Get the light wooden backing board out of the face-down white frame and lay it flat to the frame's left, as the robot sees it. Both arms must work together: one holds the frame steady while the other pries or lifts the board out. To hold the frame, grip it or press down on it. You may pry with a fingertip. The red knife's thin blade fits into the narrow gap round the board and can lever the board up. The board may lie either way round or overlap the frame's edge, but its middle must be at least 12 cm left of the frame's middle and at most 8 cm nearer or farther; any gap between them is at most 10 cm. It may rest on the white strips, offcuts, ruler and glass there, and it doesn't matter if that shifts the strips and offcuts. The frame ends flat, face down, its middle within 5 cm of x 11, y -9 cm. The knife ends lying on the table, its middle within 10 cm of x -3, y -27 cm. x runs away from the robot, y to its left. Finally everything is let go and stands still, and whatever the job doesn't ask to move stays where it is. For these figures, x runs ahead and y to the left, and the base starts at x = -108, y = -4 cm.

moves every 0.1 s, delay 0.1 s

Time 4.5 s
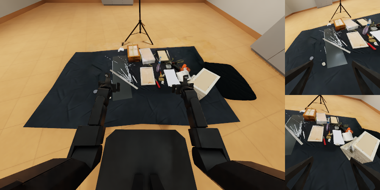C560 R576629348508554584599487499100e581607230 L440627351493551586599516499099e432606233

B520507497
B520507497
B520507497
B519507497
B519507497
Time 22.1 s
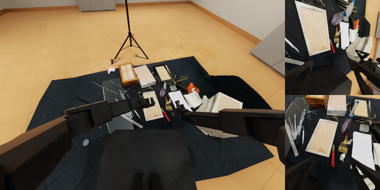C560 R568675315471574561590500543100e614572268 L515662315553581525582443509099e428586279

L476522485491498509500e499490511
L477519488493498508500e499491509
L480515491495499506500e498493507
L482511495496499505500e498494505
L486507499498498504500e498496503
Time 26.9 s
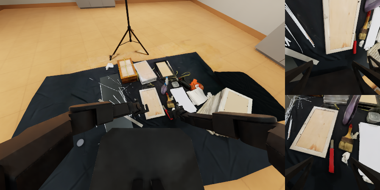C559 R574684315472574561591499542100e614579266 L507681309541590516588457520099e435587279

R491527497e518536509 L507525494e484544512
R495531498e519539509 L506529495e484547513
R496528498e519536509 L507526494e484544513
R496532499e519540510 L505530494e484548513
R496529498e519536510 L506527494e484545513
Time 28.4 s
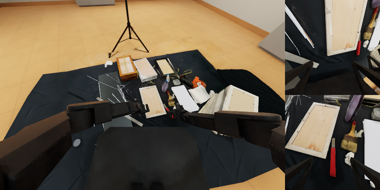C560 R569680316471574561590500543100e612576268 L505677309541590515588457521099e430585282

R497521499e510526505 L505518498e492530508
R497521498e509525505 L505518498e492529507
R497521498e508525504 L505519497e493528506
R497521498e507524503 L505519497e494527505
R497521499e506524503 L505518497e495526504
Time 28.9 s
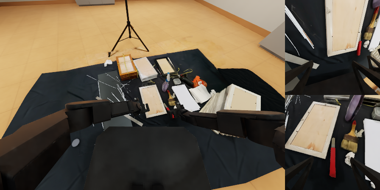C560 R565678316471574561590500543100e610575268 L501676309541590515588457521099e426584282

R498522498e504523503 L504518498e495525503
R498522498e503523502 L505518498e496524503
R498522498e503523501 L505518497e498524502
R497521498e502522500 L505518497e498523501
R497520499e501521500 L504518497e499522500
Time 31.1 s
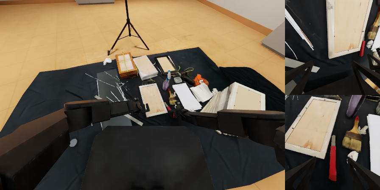C559 R568677318471574560590501543075e612573270 L503673311542590515588456519099e427582286

R504513504500500499475
R504511501500500499491
R504508499
R502508498
R501509499
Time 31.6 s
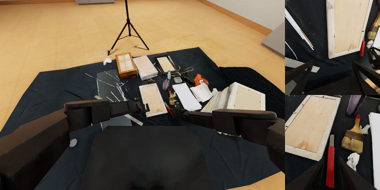C559 R569681321471574561590500543039e608576272 L503673311542590515588456519099e427582286

R500510498
R501510498
R502508498
R502505498
R501503498
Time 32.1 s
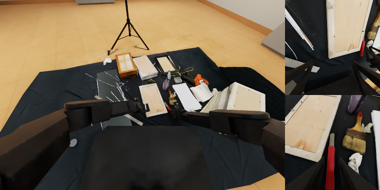C559 R569685321471574561590500543039e606578272 L503673311542590515588456519099e427582286

R501502498
R501502498
R501502498
R500502498
R500502499
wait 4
R500504499
R500506499
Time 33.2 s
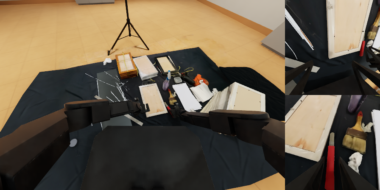C559 R569685320471574561590500544039e605578272 L503673311542590515588456519099e427582286

R501506498
R501507498
R502508499
R502507499
R501507500
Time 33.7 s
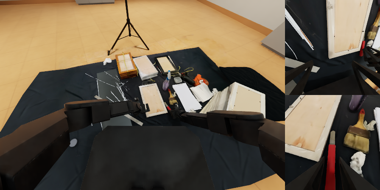C559 R568688319471574560590500544039e603580272 L503673311542590515588456519099e427582286

R502507500
R502506500
R502505499
R502505500
R501505501
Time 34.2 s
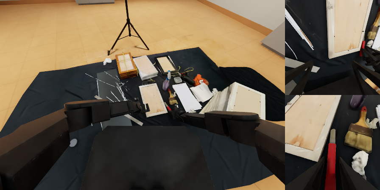C559 R569690319471574560590500544039e601582272 L503673311542590515588456519099e427582286

R501505500
R501505500
R502505500
R502505500
R501505500
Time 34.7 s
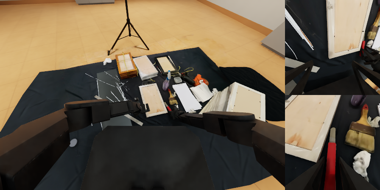C559 R569692319471574560590499544039e599583272 L503673311542590515588456519099e427582286

R501505500
R501506500
R500500500
R500500500500500500500
R501499499
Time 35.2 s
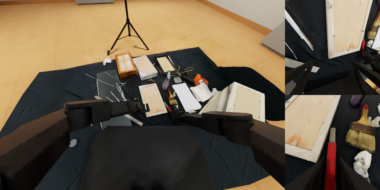C559 R568692320470573561590500545039e598584272 L503673311542590515588456519099e427582286

R503500499
R502500500500500500462
R502500500500500500462
R503500499500500500476
R501500500500500500478
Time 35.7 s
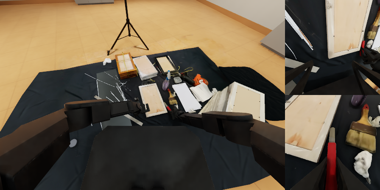C559 R568692320469573561589500545024e598583272 L503673311542590515588456519099e427582286

R500500500500500500478
R500500500500500500478
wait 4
R499486502500499499490 L501502501500500500460
R498471503499498497490 L502504501500500500460
R496465505 L502505501500500500460
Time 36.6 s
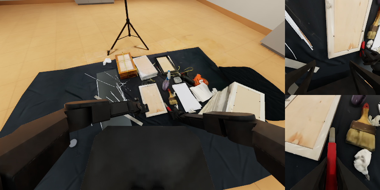C559 R569689317472576558589499545024e601580272 L504673311542589515587455519065e427583285

R492467511499494495490 L502507501500500501460e503511491
R488474507496491488490 L498510502500499502460e503512489
R485474506496489488490 L500510500498497500466
R484474507496489488490 L499510502499499501485
R491477508496490486490 L497510505
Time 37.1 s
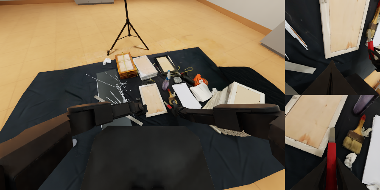C559 R567678319480584550582487556024e608570277 L507674310543589515587454518000e429585283

R491479508496489487490 L498510504
R490480509496489487490 L498510503
R489482510497490486490 L498510503e506507495
R487483510497489486490 L497511502e506508494
R480485509496488487490 L498512501498497501500
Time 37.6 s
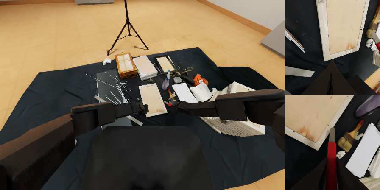C559 R568669321498592539566472570024e607561286 L509676311543589515587455517000e432587283

R480486510496488487490 L497511502499498502500
R483487511496489486490e485496514 L497510505
R485488511496489485490e486499510 L497510504
R485489512496492488490 L496512503
R484492512497490487490 L495512502
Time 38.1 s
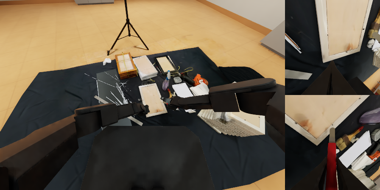C559 R562663322517594529543466584024e599557294 L511679311543589515587455518000e435588282

R486491517498489485490 L495513501
R489493516497490485490e478503510 L495512502
R491495515497490484490e480507506 L495512501
R491498514497493486490 L495512502
R489500511497491485490 L495513501
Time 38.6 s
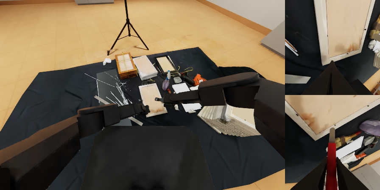C559 R557660326539589524515468594024e588557300 L512681312543589515587454519000e438589281

R488501510497490485490 L494513501
R491499514497490485490e473509504 L494513500
R494499516498491484490e475512501 L493513500500498502500
R494503513498494486490 L493513500
R492508506498494489490 L493512500
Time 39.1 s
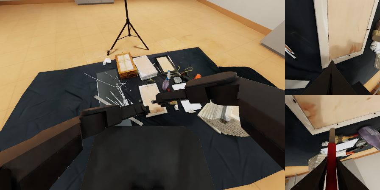C559 R554660328557578525489476597024e575560303 L513685311544589515587454520000e440590281

R492508505499496493490 L493510502
R497507505499498494490 L493508503
R499507505500498494490e490514494 L494507502
R497508505500498494490e490515493 L494507502
R495508501 L494507501
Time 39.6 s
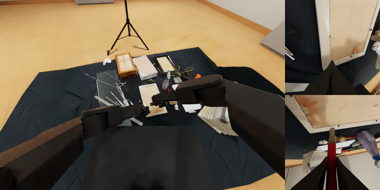C559 R552663329563572528479480596024e567564303 L512686312543589516587454520000e441591280

R495502504 L494507501
R496499505 L494506500
R498499505 L494506500
R498499505 L494505500
R498499505 L494505501
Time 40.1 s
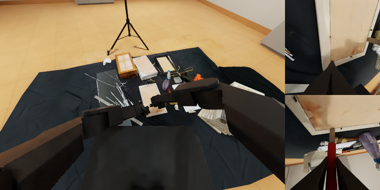C559 R552665328564572527480482596024e566567302 L512687312543589516587454520000e442591280

R497499503 L495505501
R497500502 L496504500
R498500502 L499502500
hold
hold
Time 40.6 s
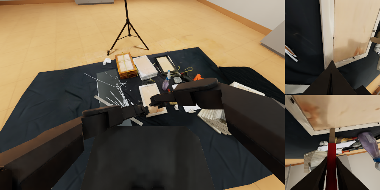C559 R551664329565571527480481596024e565567302 L511688312542589516587456520000e442591280

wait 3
R501500502 L498501500
R502502502 L497501499
R503504503 L497502499
R502505502 L497502499
R501506499 L497503499
R500507497e500508496 L496504499
R500507496 L496505500
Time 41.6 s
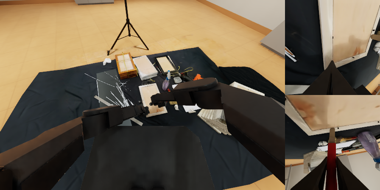C559 R552665331565571528480480596024e564567302 L511688312543589516587455520000e442591280

R500509494 L496505499
R500510494 L498504499
R499509495 L500503499
R500509495 L500503499
R500509494 L499503499
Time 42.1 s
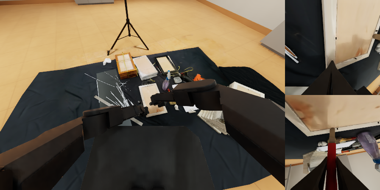C559 R552666332565571528481480596024e564568301 L510689312542589516587455520000e442591280

R501509493 L499504499
R501508493 L500504499
R501508492 L500503499
R501508492 L500501499
R501509492 L500500499
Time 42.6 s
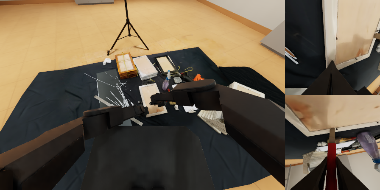C559 R552666332565571528481480596024e563568301 L510690312542589516587455520000e443591280

R501509492
R501509492
R501509492 L501499499
R500508492 L501498499
R501508492
R501508492
R501508492 L502499500
R501508492 L502500500
R501509492 L501501500
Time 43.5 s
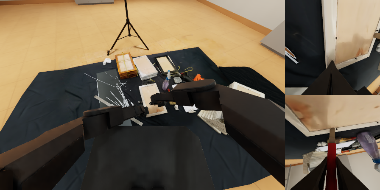C559 R552666333565571528481480596024e563568301 L510689312542589516587456520000e443591280

R501509492 L500502500
R500509492 L499503500
R501508492 L498504500
R501508492 L497505500
R500508491 L497506500
R501508491 L496507499
R501509491 L497507499
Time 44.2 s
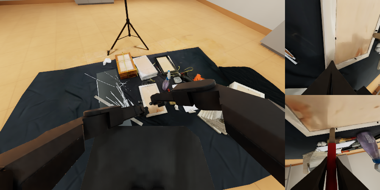C559 R552666333565571528481480596024e563568301 L510690312543589516587455520000e443591280

R501509491 L498506499
R501509491 L498505499
R503509491 L498504499
R507508491 L498503499
R508507491 L499502499
R507506491 L499502499
R510504491 L498502499
R511504491 L498503499
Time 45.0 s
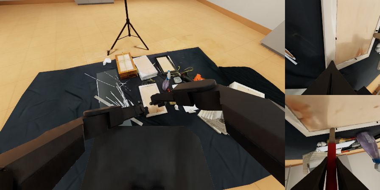C559 R552666333564571528481479596024e564568301 L510690312543589516587455520000e443591280

R509504492 L498503499
R506505494 L498503499
R505505495e506506496 L499503499
R505506495e506506496 L499504499
R505508493 L499504499
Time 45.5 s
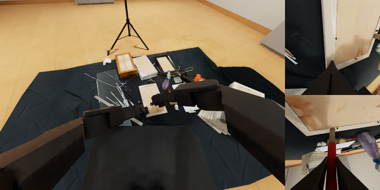C559 R553666332564572529480480596024e566568301 L510690312543589516587455520000e443591280

R506509494 L498505499
R506508495 L498504499
R505506494e505502499 L498504499
R506505494e506502499 L499503499
R505505494 L499503499
R504506494 L498503499
R504506494 L499502499
R504506494 L499502499
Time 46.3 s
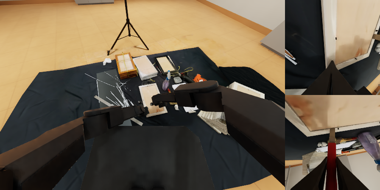C559 R553667332564572528480480596024e566569300 L511690312543589516587455520000e443591280

R504505494 L499501499
R504505494 L499500499
R504504494 L498499498
R504504494 L498500498
R503503495 L500501498
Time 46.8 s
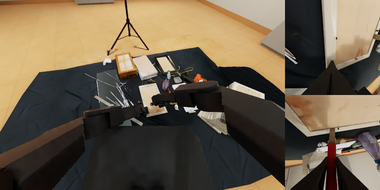C559 R553667332564571528480480596024e566569300 L510690312542589516587455520000e443591280

R504502495 L499503498
R504502495 L499503497
R504503495 L498504498
R503503496 L497505499
R503503496 L495507499
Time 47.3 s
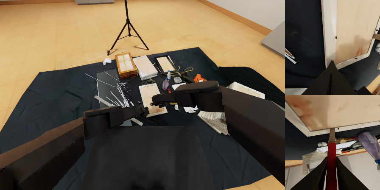C559 R554667332564572528481480596024e567569300 L511690311543589516587455520000e443591280

R502502497 L494507499
R501502497 L495507498
R500502497 L494506498
R500501498 L494506498
R500501498 L494505498
